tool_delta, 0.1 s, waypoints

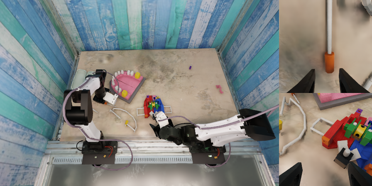R 72 834 295, -53 55 65, 77 0 63, 59. L -253 892 462, -6 100 2, -34 0 -94, 32. Camera 924, -2 86 50, 100 2 0

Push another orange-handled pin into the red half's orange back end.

R500500500500500500501 L502504516501502500499
